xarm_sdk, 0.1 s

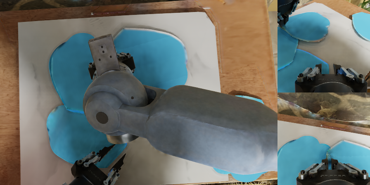R 490 88 40, 45 12 -88, 26 -97 0, 9. L 273 69 41, 50 -44 -74, -65 -76 1, 30. Camera 298 3 837, 13 3 -99, 1 -100 -3
right.set_servo_cartesian([490.0, 88.1, 39.7, -180.0, -28.1, 14.9])
right.set_gripper_position(71)
left.set_servo_cartesian([272.8, 69.1, 40.9, 179.5, -42.0, -40.3])
left.set_gripper_position(245)

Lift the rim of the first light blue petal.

right.set_servo_cartesian([488.1, 89.5, 32.4, -179.9, -28.1, 14.9])
right.set_gripper_position(0)
left.set_servo_cartesian([273.3, 69.2, 41.1, 179.5, -42.0, -40.2])
